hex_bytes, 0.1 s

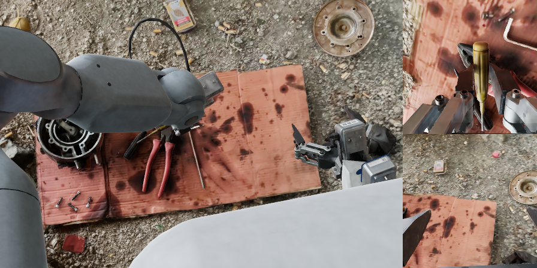R 214 940 260, -25 56 79, 95 -1 31, 101. L -60 1146 310, -6 99 14, 50 16 -85, 17. Camera 1205, 0 97 23, 100 0 0

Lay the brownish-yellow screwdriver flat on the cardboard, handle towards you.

8008008008008008000008088098047FD817AA1FFF
